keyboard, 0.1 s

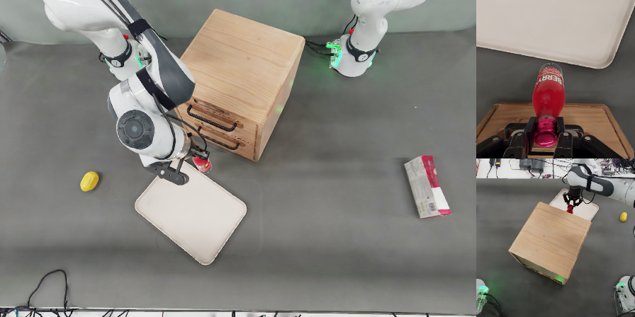R -159 716 289, 11 96 26, -92 0 40, 29. Camera 939, -3 94 34, 100 3 0

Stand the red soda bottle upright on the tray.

> a1 x29
